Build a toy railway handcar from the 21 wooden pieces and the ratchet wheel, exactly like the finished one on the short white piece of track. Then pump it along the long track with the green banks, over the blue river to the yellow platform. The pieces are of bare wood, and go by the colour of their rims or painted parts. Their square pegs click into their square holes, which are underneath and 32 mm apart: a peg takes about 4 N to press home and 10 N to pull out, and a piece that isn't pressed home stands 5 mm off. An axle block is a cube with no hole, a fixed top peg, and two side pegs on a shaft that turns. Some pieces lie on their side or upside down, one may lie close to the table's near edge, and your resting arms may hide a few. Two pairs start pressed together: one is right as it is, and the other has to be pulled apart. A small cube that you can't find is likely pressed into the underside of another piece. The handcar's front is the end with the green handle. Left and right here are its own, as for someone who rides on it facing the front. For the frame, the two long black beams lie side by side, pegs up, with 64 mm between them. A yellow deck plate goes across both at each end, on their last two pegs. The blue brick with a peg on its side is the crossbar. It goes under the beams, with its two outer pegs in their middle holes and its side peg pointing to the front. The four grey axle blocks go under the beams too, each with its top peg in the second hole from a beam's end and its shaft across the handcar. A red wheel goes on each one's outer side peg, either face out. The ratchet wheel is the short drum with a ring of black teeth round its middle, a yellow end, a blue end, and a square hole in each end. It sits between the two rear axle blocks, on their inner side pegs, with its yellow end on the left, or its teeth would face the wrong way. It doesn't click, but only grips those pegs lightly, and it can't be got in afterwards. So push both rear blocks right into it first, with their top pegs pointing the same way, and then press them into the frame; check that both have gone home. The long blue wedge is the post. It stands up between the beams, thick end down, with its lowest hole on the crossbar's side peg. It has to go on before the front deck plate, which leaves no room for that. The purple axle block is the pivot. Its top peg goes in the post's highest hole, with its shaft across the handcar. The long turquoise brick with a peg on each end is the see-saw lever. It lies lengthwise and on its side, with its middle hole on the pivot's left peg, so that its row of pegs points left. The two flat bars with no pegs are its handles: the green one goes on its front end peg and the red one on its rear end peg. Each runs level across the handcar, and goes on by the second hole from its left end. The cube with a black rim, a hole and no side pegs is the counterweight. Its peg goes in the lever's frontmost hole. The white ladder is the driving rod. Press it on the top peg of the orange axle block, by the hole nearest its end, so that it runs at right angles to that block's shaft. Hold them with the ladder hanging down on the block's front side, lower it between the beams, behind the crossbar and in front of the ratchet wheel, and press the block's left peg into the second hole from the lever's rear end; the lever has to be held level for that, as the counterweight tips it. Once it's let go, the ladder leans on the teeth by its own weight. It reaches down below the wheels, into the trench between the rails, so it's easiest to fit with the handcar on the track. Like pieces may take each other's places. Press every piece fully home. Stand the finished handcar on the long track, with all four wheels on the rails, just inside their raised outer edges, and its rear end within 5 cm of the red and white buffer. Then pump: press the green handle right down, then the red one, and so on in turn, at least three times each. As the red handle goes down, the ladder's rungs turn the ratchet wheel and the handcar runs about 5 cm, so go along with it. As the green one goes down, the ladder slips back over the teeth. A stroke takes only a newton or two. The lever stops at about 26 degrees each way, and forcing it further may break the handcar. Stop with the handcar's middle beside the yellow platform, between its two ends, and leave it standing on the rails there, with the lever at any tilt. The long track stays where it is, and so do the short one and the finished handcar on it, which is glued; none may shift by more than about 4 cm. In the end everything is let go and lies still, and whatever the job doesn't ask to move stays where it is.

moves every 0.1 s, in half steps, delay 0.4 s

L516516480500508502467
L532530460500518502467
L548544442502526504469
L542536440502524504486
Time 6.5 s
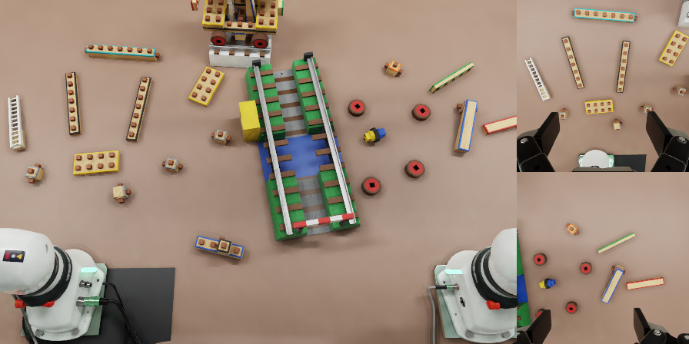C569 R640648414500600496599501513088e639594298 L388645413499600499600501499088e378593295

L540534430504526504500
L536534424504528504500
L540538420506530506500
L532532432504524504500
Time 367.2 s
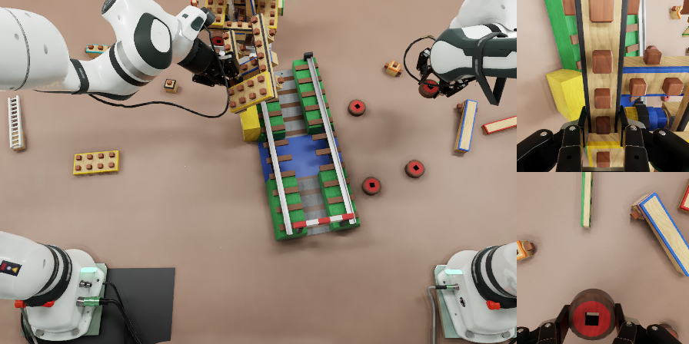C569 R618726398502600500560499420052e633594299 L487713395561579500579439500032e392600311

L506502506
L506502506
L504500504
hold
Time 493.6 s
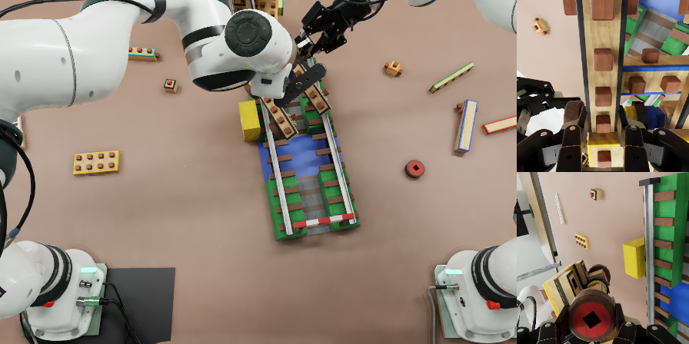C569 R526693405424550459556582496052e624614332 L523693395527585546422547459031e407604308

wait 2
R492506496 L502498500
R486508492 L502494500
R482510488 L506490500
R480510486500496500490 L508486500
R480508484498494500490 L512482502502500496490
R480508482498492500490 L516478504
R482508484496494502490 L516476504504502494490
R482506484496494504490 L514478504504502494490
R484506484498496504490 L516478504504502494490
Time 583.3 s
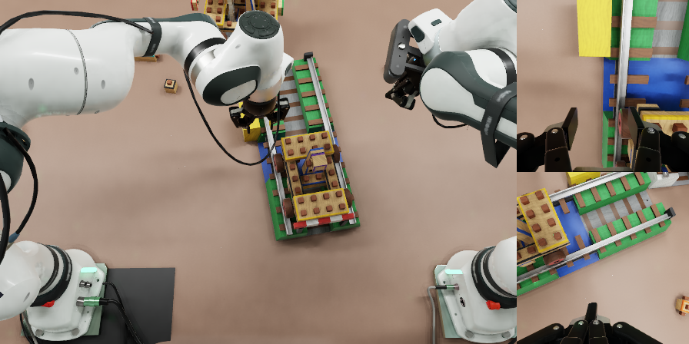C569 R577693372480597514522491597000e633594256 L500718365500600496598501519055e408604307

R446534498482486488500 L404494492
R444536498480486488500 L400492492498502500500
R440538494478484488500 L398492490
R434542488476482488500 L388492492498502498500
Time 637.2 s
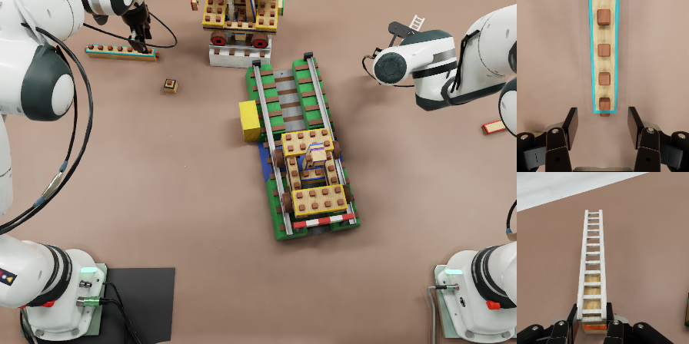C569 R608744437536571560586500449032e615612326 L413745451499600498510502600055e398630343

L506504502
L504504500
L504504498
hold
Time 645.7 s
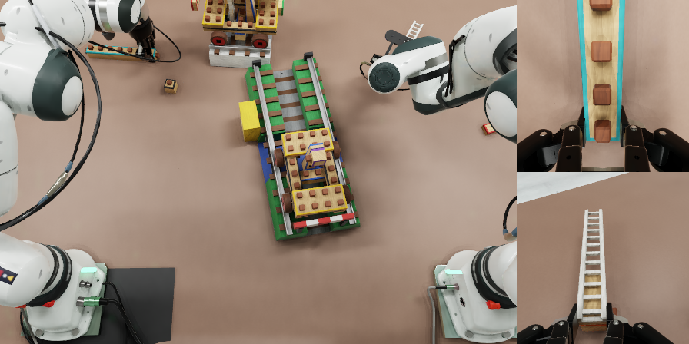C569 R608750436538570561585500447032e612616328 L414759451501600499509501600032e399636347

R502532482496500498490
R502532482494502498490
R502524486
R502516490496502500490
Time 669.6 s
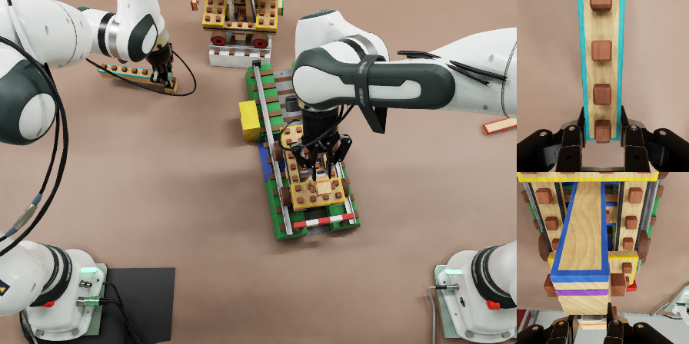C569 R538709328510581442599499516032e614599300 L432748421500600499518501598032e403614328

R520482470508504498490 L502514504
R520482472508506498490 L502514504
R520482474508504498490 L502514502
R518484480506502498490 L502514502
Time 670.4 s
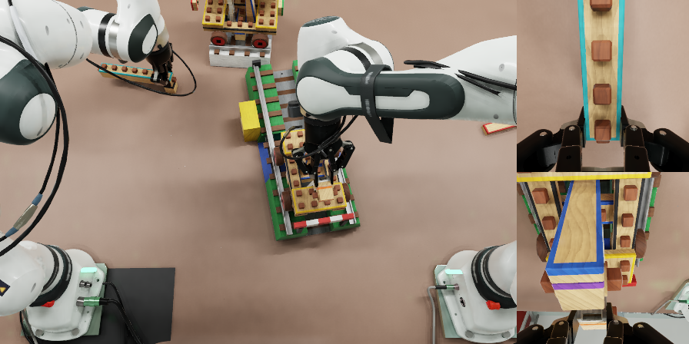C569 R539708324511582444599497514032e616597297 L432748421500600499518501598032e403614328

R496506508 L502514502
R496506508 L502514502
R496504508 L502514502
R496504506 L502514502
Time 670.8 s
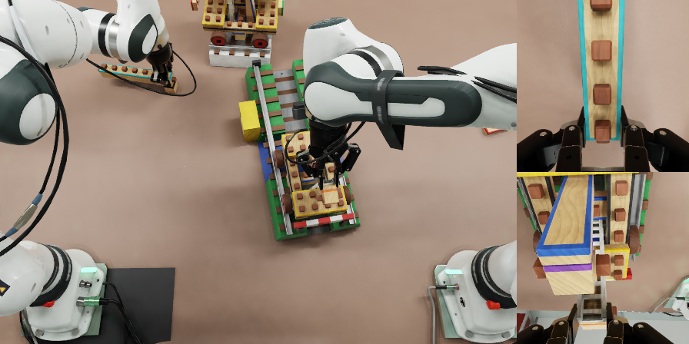C569 R541706322511583445599497514032e619596294 L432748421500600499518500598032e403614328

R496504506 L502514502
R496504506 L502514502
R494504504 L502514502
R494502504 L502514502
R494500504 L502514502
R494498504 L502514502
R496496502 L502514502
L502514502
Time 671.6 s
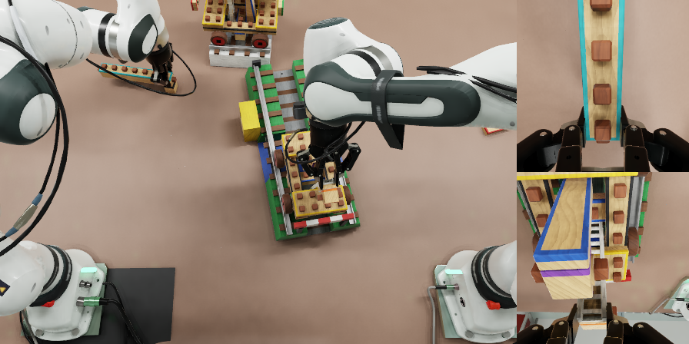C569 R541707323511583445599496514032e619596294 L432748421500600499518500598032e403614328

L502514502
R502498498 L502514502
R504498498 L502514502
R504498498 L502514502
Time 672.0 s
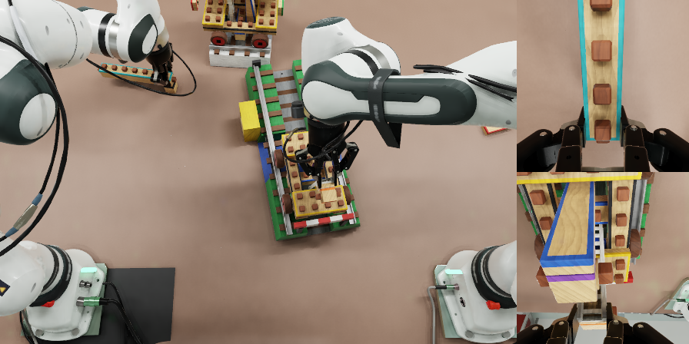C569 R540707323511583445599496514032e618596295 L432748421500600499518500598032e403614328

R504498498 L502514502
R504498498 L502514502
L502514502
L502514502
L502514502
L502514502
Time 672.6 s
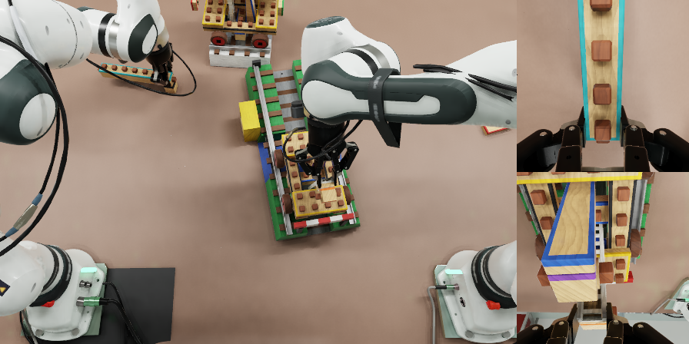C569 R541707323511583445599496514032e618596295 L432748421500600500518500598032e403614328

R500502504498500502490 L502510502
R498504510496498504490 L502506502
R498508510 L502502502
R496510510 L502498502
R494512508
R492512504 L502498504
R492510504 L502498504
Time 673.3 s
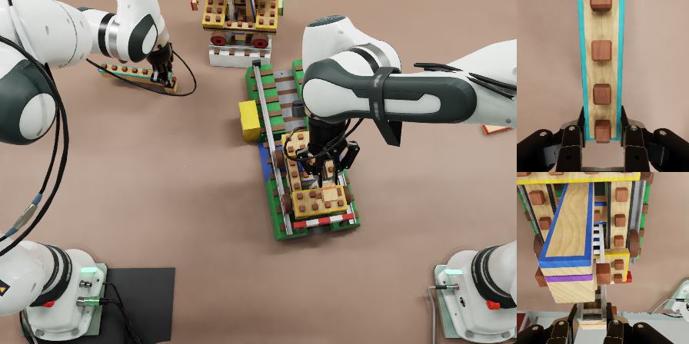C569 R541707324511583445599497514032e618596295 L432748421500600500518500598032e403614328

R492508502 L502498504
R492506502 L502498504
R494504502 L502498504
R494504502 L502498504
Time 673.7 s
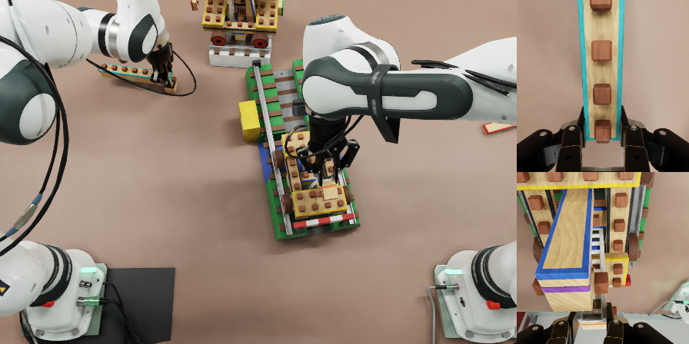C569 R541708325511582444599497515032e617597296 L432748421500600500518500598032e403614328

R494504502
R494504502
R494504502
R494504502 L502492500
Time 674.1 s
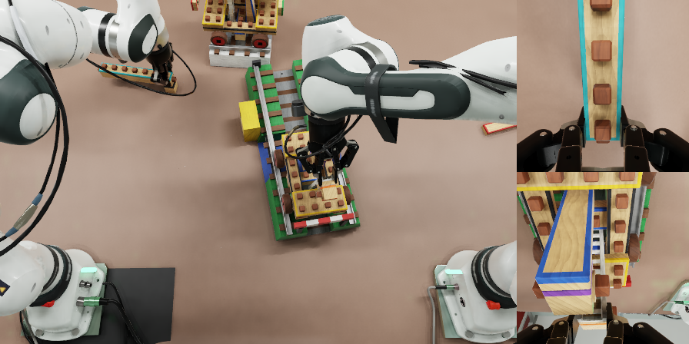C569 R541708325511582444599497515032e617597297 L432748422500600500518500598032e403614328

R496502500 L502486498
R496500500 L500488498
R496500498 L500490496
R496500498 L498490496
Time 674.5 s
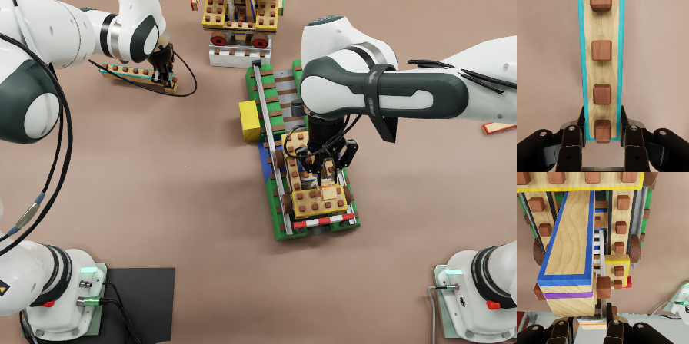C569 R541709325511582444599497515032e616597297 L432750422500600499518501598032e404615329

R496500498 L498492494
R496498498 L498492494
R496498498 L498492494
R498498498 L498492494
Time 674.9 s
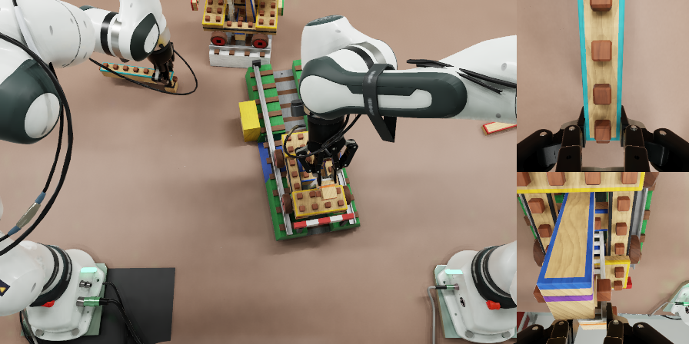C569 R541709325511582444599498515032e616597297 L433749422500600499518501598032e404615329

R498498498 L498494494
L496498494
L496500494
L496502494
L498502496
hold
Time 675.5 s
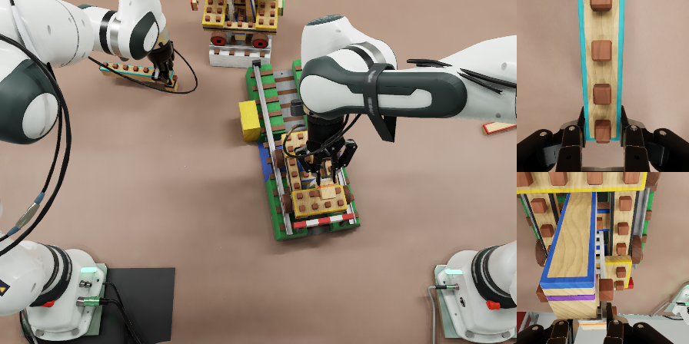C569 R540709326510582444599498515032e616597297 L433748422500600499518501598032e403615328

hold
hold
hold
hold
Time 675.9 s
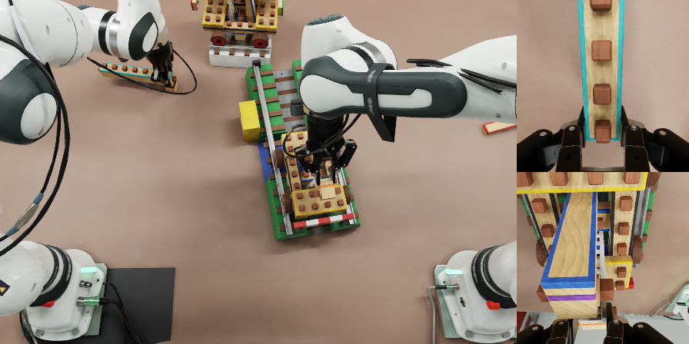C569 R540709326510582444599498515032e616597297 L432748421500600499518501598032e403615328

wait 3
R502500498500500500514 L502502504
R502500498500500500506 L502502504
R502500498500500500514 L502502504
R502500498500500500508 L502502504
R502500498500500500508 L502502504
L502504504
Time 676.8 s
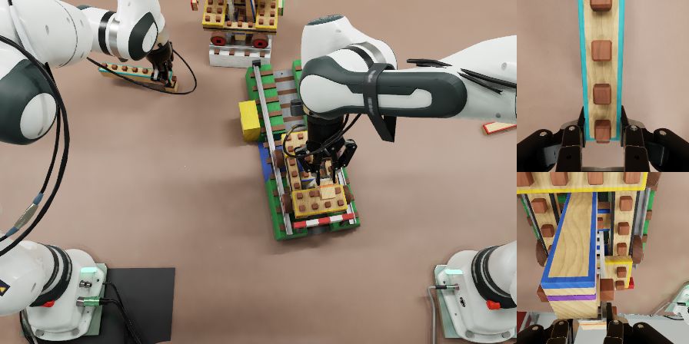C569 R540709326510582444599498515035e616597297 L432748422500600499517501598032e403614328

L502504504
L502502504
L502502504
L502504504
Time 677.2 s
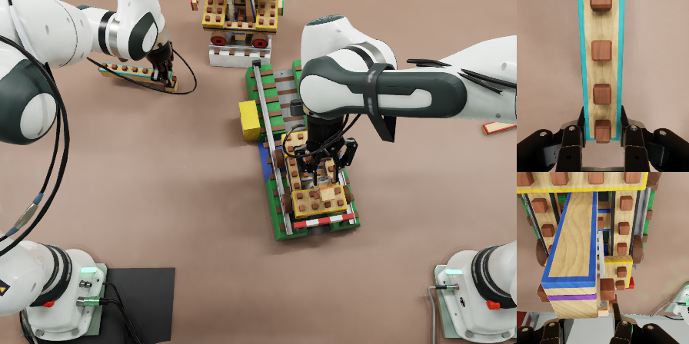C569 R540709325510582444599498515046e616597297 L433748422500600499518501598032e403614328

L502504504
L502502504
L502502504
L502502504
L502504504
L502502504
L502504504
L502504504
L502504504
L500504502
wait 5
R500498500
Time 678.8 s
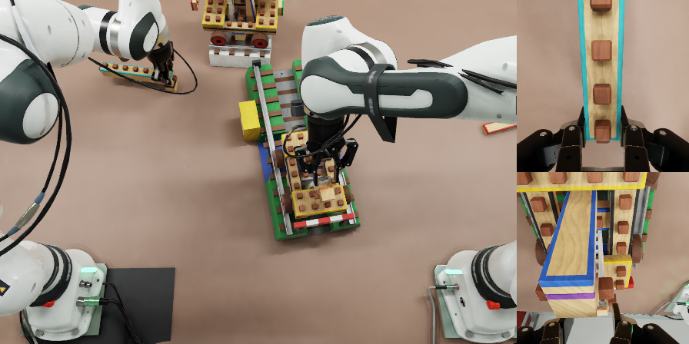C569 R540709325510582444599498515046e616597297 L433748422500600499518501598032e403615328

R500494502 L500500498
R500488502 L500502498
R500482502 L500504498
R500474504 L500504498
R500468504 L500506498
R498462506 L500506500
R496460506 L500506500
R494464508 L500506500
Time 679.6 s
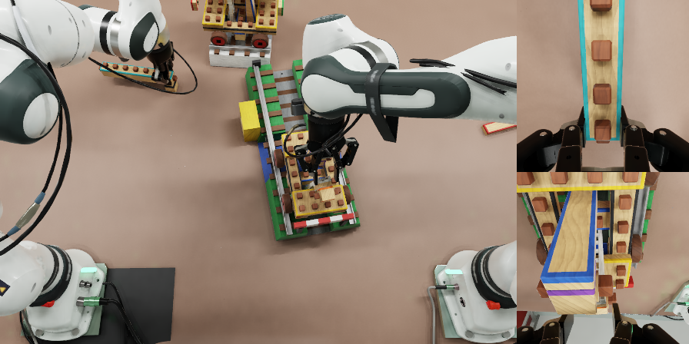C569 R540708325509582444599499514046e617597296 L433748422500600499518501598032e403615329

R494468508 L500506500
R494472510 L500506500
R494474510 L502504500
R496478510 L502504500
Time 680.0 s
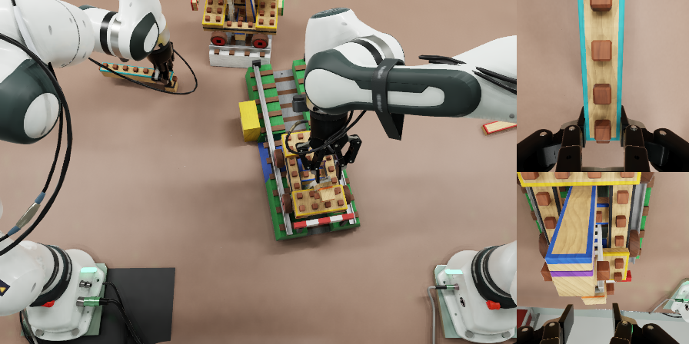C569 R541704325509583444599499515046e619596295 L433749422500600499518501598032e403615329

R496478510
R496476510
R496480510
R496484508
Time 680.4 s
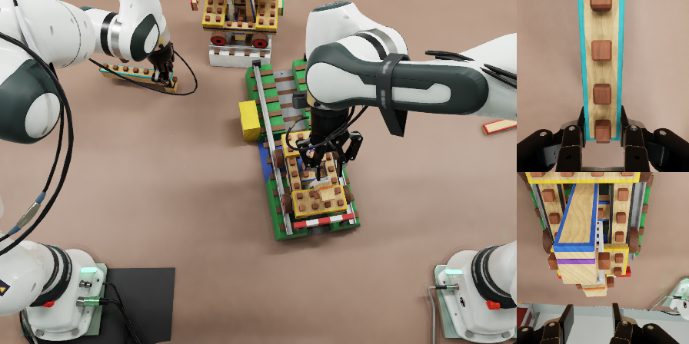C569 R541701326509583444599500516046e619596294 L433749422500600499518501598032e404616329

R496488508500504494500
R496492508500504494500
R496492508500504494500
R496492508500504494500
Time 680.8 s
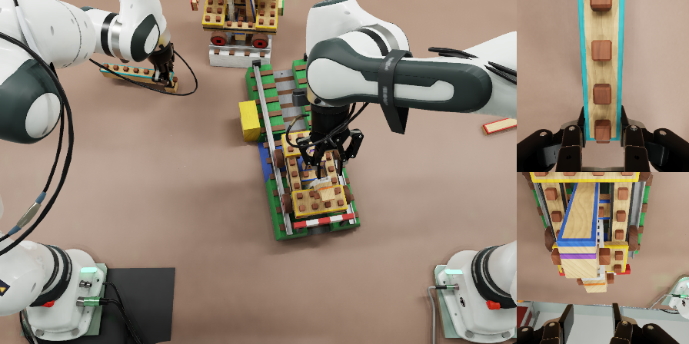C569 R541699326509582444599500516046e620595294 L433750422500600499518501598032e404616329

R496494508
R498496508
R500502508
R500506506
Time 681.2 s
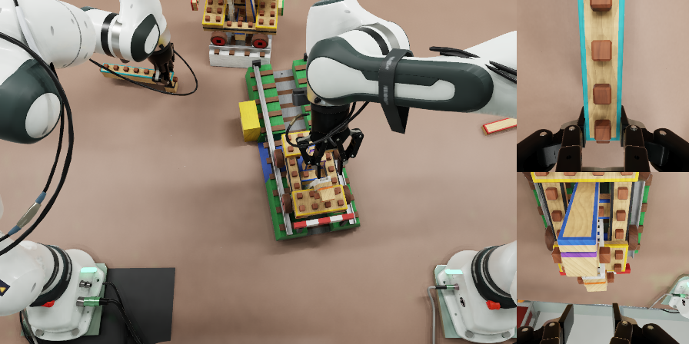C569 R540698326509582444599500515046e620595294 L433750422500600499518501598032e404616329

R500508506
R500508504
R498508502
R500506502
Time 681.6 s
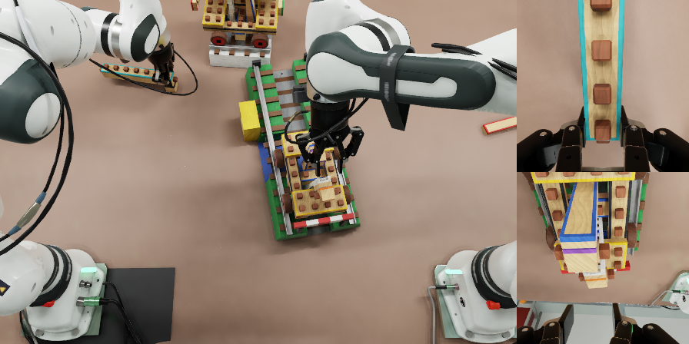C569 R540696326509582444599499514046e620595294 L433750422500600499517501598032e404616329

R500504502
hold
hold
hold
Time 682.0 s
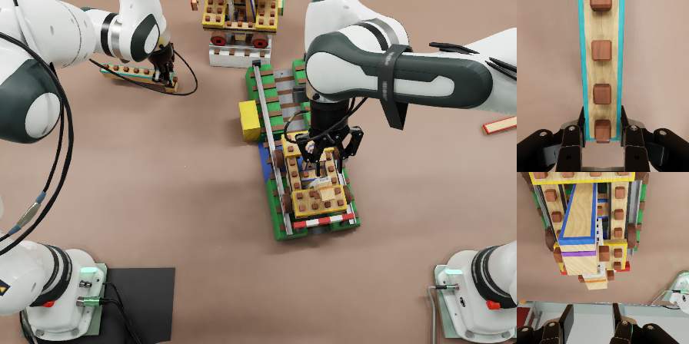C569 R540697326509582443599498513046e619596295 L433750422500600499517501598032e404616329

hold
hold
hold
L498506498
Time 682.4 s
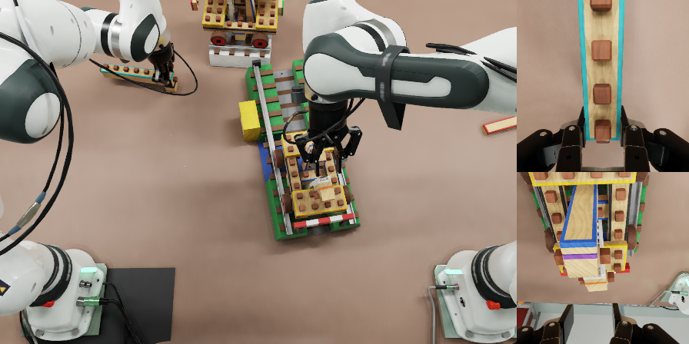C569 R540698327510582444599498514046e619596295 L433750422500600499518501598032e404616329

L498510496498500500490
L496518494
L496524492496500502490
L494528488494500502490
L494532486492500502490
L494530484492500504490
L492532484492500508490
L492534482494500508490
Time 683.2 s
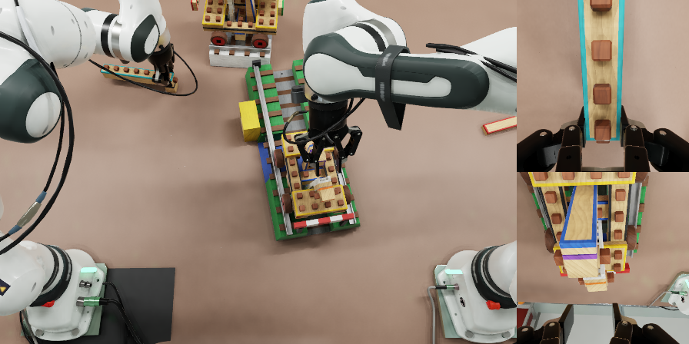C569 R540698327510582444599498514046e619596295 L433750422500600499518501598032e404616329

L492534482496500508490
L492534482496500506490
L492534482498500504490
L492532482496500502490
L492532482494500502490
L494526488
L496518492496500502490
L498512496498500502490
L498504500
L498504500
L498504500
L498504500
L498504500
L498504500
L498504500
L498504500
L498504500
L498504500
L498504500
L498504500
L498504500
L498504500
L498504500
L498504500
L498504500
L498504498
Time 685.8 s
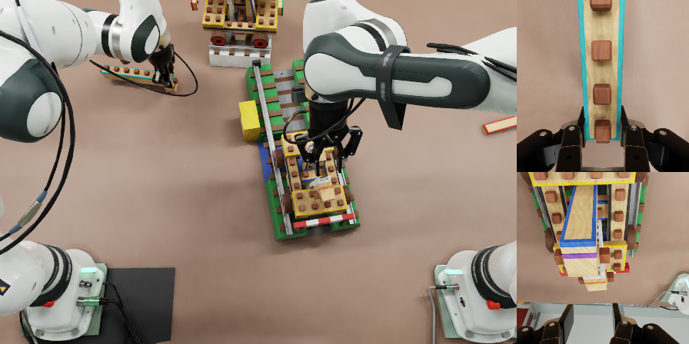C569 R540697327510582444599498514046e619596295 L433751422500600498518502598032e404616330

L498504498
R522498522502504498494 L498504500502500498490
R542498544504506496494 L498502500500500496490
R562498562508510496494 L498502500500500494490
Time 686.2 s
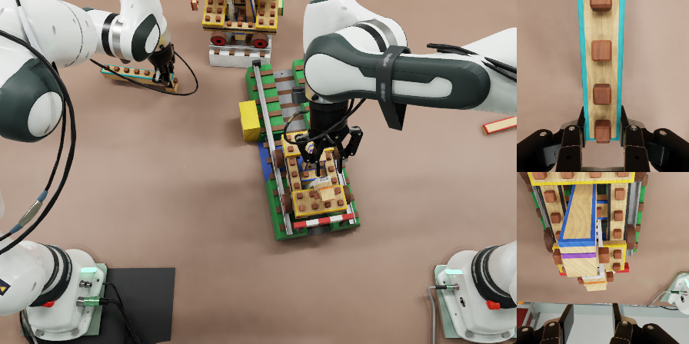C569 R540697327510582444599498514046e619596295 L433751422500600497518502598032e404617330

R552496550506508496500 L498502500500500494490
R556496550506510496500 L498502500500500490490
R560498550506510496500 L496500500500500488490
R568500558508510496500 L496500502500500484490
R554500546506508496500 L496500500500500486490
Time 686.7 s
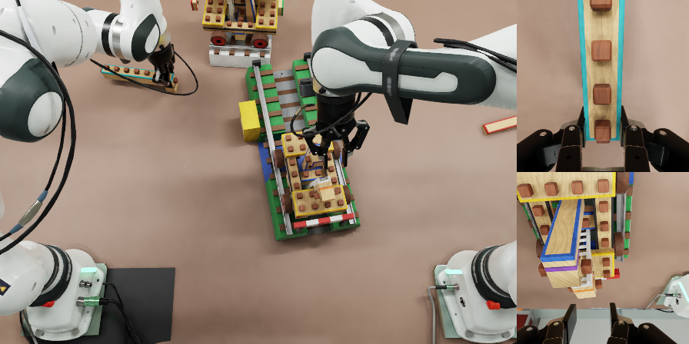C569 R545698332510584446599495511040e620595295 L433751422500600497518502598032e404617330

R554500548506510496500 L496500500500500486490
R556500552508512496500 L496502500502500486490
R564502560512516494500 L496502500502500486490
R552502548510514496500 L496502500502500488490
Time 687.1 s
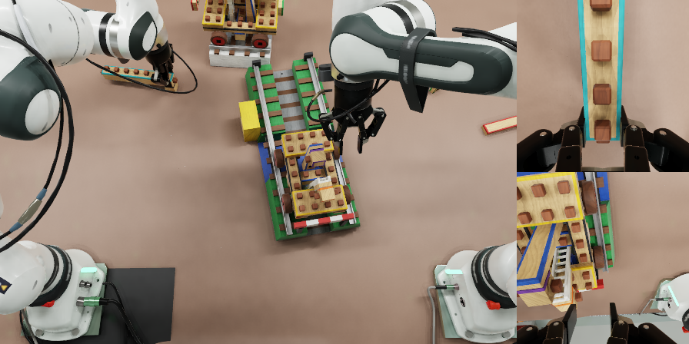C569 R554697340509585448600492505040e623595294 L432751422504600496518503598032e402616331

R552502552512516496500 L496502500502500488490
R554504556514518494500 L496502500502500490490
R562504564518522494500 L496502500502500490490
R548504550514518496500 L498502500504500492490
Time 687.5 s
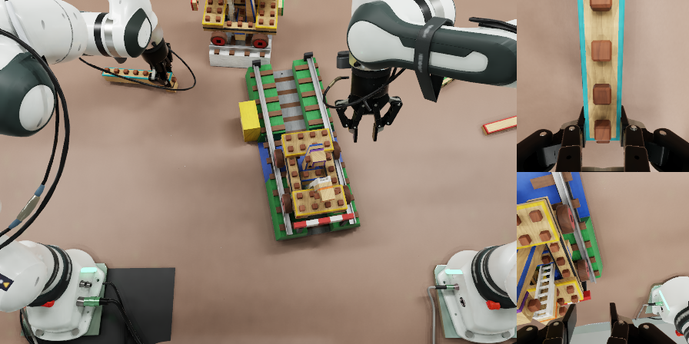C569 R563697348509587451599489499040e626594294 L432750422509599495518503598032e400616331

R550504552514518496500 L498502500504500492490
R554504556516520494500 L498502500504500494490
R562504566518524494500 L498502500504500494490
R548504552514518496500 L498502498504500494490
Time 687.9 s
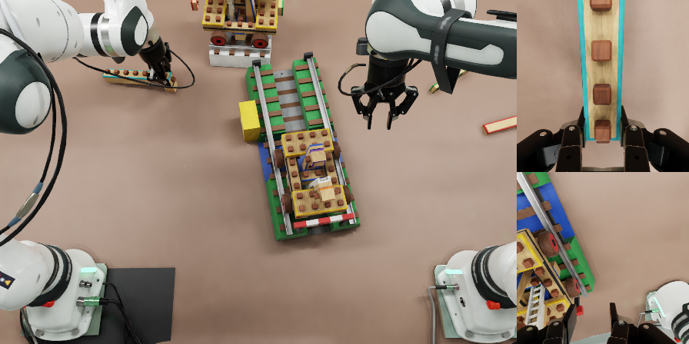C569 R572697356508589456598485489040e629593293 L432750423512599494518504598032e399616332

R552504554514520496500 L498502498504500494490
R556504558516522496500 L498502498504500494490
R564504566518524494500 L498502498504500496490
R550502552514518496500
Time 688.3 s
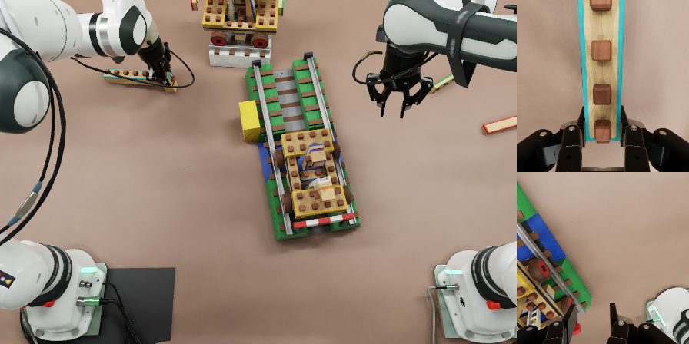C569 R580697364507592461596483478040e631593292 L432750423514599494518504598032e398616332

R552502552514520496500
R554502556516522496500
R562504566518526496500
R550504552514520498500
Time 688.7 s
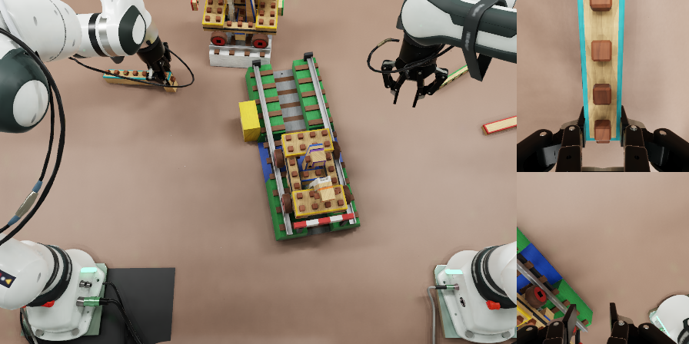C569 R589697372506594467592482466040e633593292 L431750423514599494518504598032e398616332

R554504554514520498500 L498502498504500496514
R558504558514522498500 L498502498504500496512
R564502566516524496500 L498502498504500496512
R552502552512520498500 L500500500504500496507
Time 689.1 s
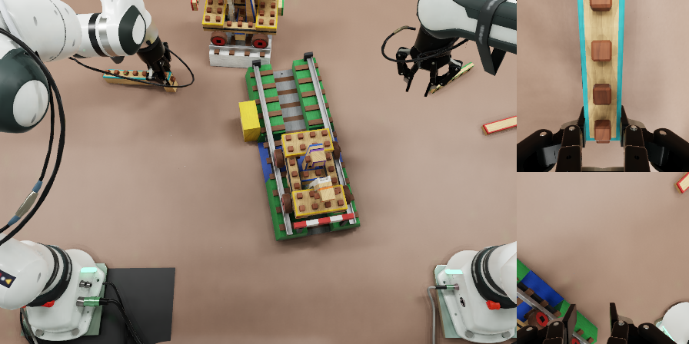C569 R597697379505596473588483455040e634592292 L431750423514599494518504598032e398616332

R554506556514520498500 L502490500504500496521
R556508562514522498500 L504482500502500496521
R564512570516524498500 L504478498502500498520
R552512556512518498500 L502480496500500498506
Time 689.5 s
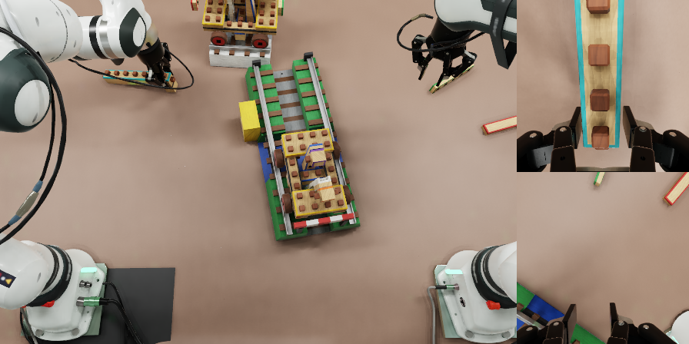C569 R606697387503598479582485444040e636592292 L431752422514599494518503598045e398617333

R552526558510518498500 L498480496
R552538564510518496500 L494484494500500502500
R560550572512520496500 L490490492
R548546562508516496500 L490496490
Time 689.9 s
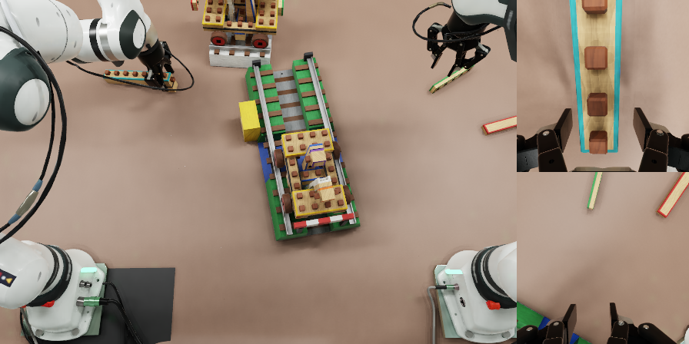C569 R615697394501599485575489434040e637593292 L431753423515599495518502598065e398617333

R548560560506514496500 L480498494500500510500
R544570560504512498500 L470496496500500514500
R546580564506512498500 L462494498500500518500
R536570554504510498500 L466494498500500518500
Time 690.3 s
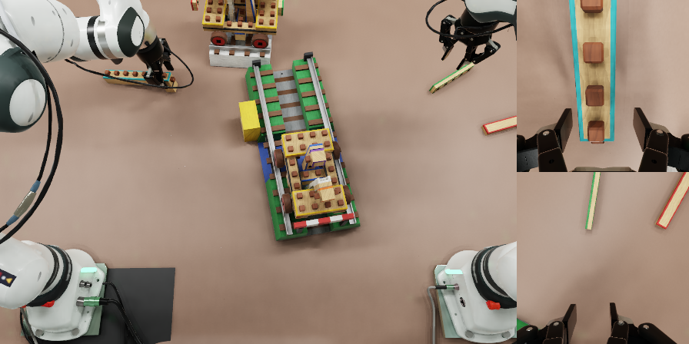C569 R622699401500600491568494427040e638593294 L431750424516599497518501598065e397616332

R532576552502508500500 L462494498500498522500
R530582550502508502500 L456494496502498526500
R532590554504508502500 L448492498502496528500
R524576548502506504500 L458492496500496524500
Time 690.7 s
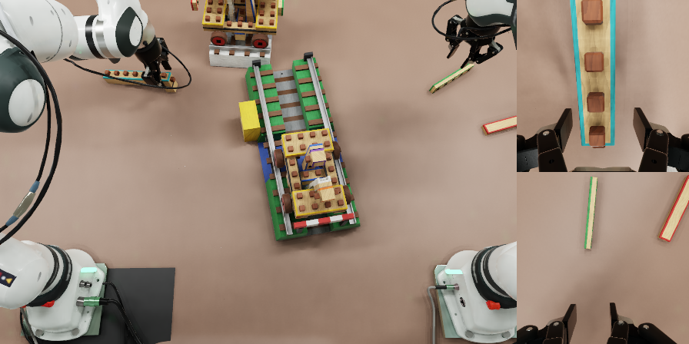C569 R629707407501600494563495423040e637594299 L429750424514599497519500598065e397615331

R526580548502504504500 L454494498502496526500
R528582550502504504500 L448498498502498528500
R534590558504504504500 L440500500502498532500
R528574552 L452500498502498526500
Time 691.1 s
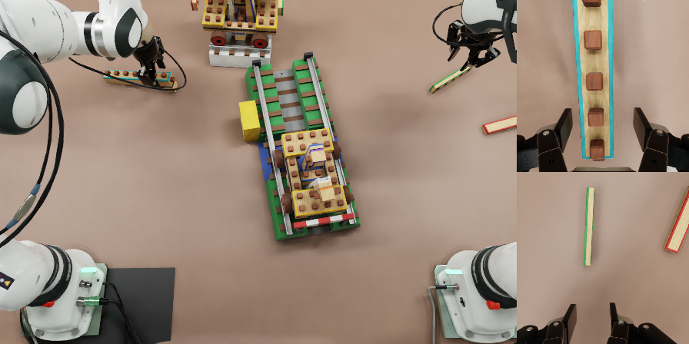C569 R635716411502600496560496420040e636596306 L424749425505600499519500598065e399615331

R530580554502502502500 L452504502502496526500
R532582558502502502500 L450508504502496528500
R532586562504502504500 L446512506504496530500
R530578558 L454514506504498526500
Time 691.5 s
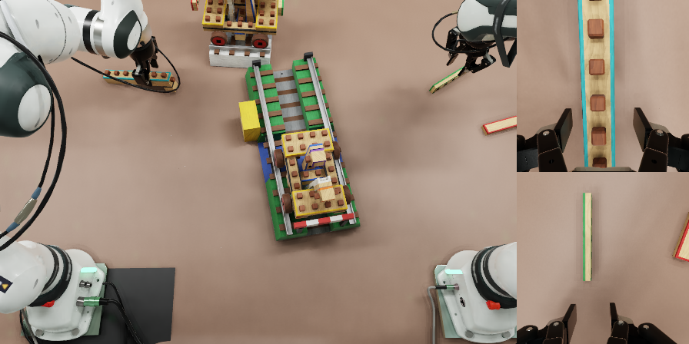C569 R639726415501600497556497417040e635599312 L418749425496600500519501598065e400615330

R522576550 L458514508504498526500
R514570542 L460514512504498526500
R506564536 L460512514504498526500
R502558534 L464512516504498524500
